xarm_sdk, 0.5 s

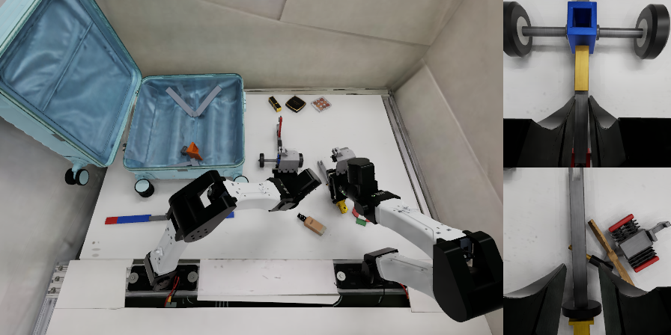R 287 -242 42, 72 14 -68, 26 -96 7, 37. L 320 -64 28, 84 0 -54, -1 -100 -1, 14. Camera -115 39 850, 51 0 -86, -1 -100 -1
right.set_servo_cartesian([287.2, -241.9, 41.7, 173.8, -47.0, 19.5])
right.set_gripper_position(329)
left.set_servo_cartesian([319.8, -63.9, 27.6, -178.8, -57.0, -1.7])
left.set_gripper_position(125)

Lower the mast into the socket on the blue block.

right.set_servo_cartesian([300.6, -236.1, 31.8, 174.0, -49.3, 20.4])
right.set_gripper_position(333)
left.set_servo_cartesian([319.8, -64.1, 27.6, -178.9, -57.0, -1.7])
left.set_gripper_position(0)
